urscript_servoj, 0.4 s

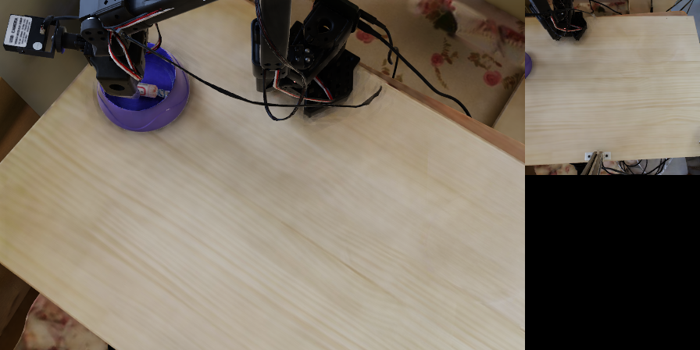R joints 54 -1 30 60 -93, 101 -149 23, -1 -2 -100, 86 51 -2, 13. Camera 252 123 593, -23 -16 -96, -56 83 0
servoj([0.9431, -0.0203, 0.5270, 1.0444, -1.6285])
rq_move(227)

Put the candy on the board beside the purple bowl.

servoj([0.9790, -0.1035, 0.4785, 1.1829, -1.6352])
rq_move(255)
